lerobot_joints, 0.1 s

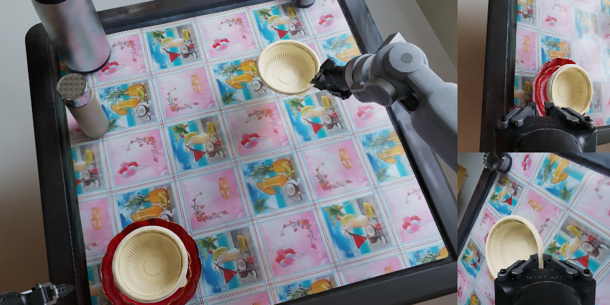R joints -34 38 -9 91 141 -11 59, 587 -303 125, 49 19 -85, -69 -52 -51, 8. L joints 58 25 23 -129 -124 24 -1, 261 290 165, 22 -41 -89, 2 -91 42, 15. Camera 98 24 1038, 37 -9 -92, -25 -97 0
{"right_j1.pos": -33.9, "right_j2.pos": 37.9, "right_j3.pos": -8.9, "right_j4.pos": 91.4, "right_j5.pos": 141.4, "right_j6.pos": -11.2, "right_j7.pos": 58.7, "right_grip.pos": 8, "left_j1.pos": 58.2, "left_j2.pos": 24.7, "left_j3.pos": 22.6, "left_j4.pos": -129.2, "left_j5.pos": -124.0, "left_j6.pos": 24.3, "left_j7.pos": -0.9, "left_grip.pos": 15}

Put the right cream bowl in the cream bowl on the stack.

{"right_j1.pos": -35.8, "right_j2.pos": 36.6, "right_j3.pos": -9.3, "right_j4.pos": 96.6, "right_j5.pos": 142.1, "right_j6.pos": -11.2, "right_j7.pos": 59.3, "right_grip.pos": 0, "left_j1.pos": 58.2, "left_j2.pos": 24.7, "left_j3.pos": 22.6, "left_j4.pos": -129.2, "left_j5.pos": -124.0, "left_j6.pos": 24.3, "left_j7.pos": -0.9, "left_grip.pos": 14}
